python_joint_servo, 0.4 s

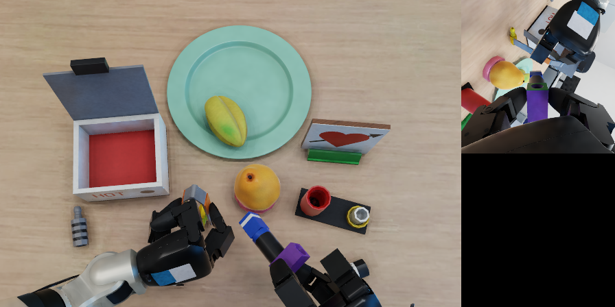R joints -2 -45 55 -15 -78 28 -77, 162 -48 153, 75 56 -35, 1 52 85, 23, tips -7 65 133, -8 96 127, -46 39 61. L joints -39 56 -83 1 108 42 32, 245 69 90, 88 -14 -46, -16 -99 0, 37, tips 4 62 125, 4 107 131, 44 45 57. Camera 145 10 728, 27 1 -96, -1 -100 -2
right.servo_j([-0.028, -0.789, 0.963, -0.258, -1.367, 0.496, -1.342])
right.gripper.move(0.023)
right.move_thumb(-0.007, 0.065, 0.133)
right.move_index(-0.008, 0.096, 0.127)
right.move_middle(-0.046, 0.039, 0.061)
left.servo_j([-0.676, 0.975, -1.456, 0.009, 1.891, 0.734, 0.553])
left.gripper.move(0.037)
left.move_thumb(0.004, 0.062, 0.125)
left.move_index(0.004, 0.107, 0.131)
left.move_middle(0.044, 0.045, 0.057)

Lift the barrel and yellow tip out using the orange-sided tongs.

right.gripper.move(0.002)
right.move_index(-0.008, 0.097, 0.128)
left.servo_j([-0.587, 1.076, -1.374, -0.280, 1.320, 0.635, 0.501])
left.gripper.move(0.041)
left.move_index(0.004, 0.106, 0.131)
